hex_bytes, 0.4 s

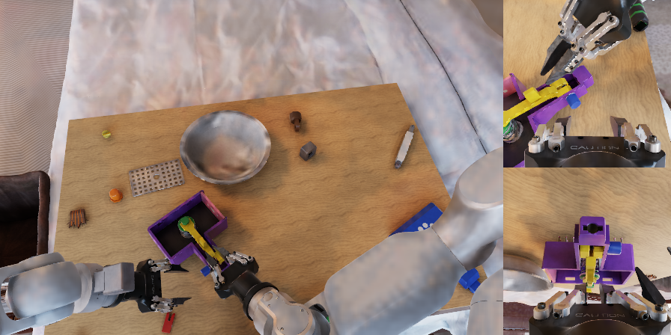R -83 791 290, -55 50 67, -77 1 -64, 18. L -134 818 229, 56 79 23, 15 18 -97, 52. Camera 977, 0 85 53, 100 0 0

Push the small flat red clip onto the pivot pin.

7FD802800800800800CFA7B18567D86B6789B517B7
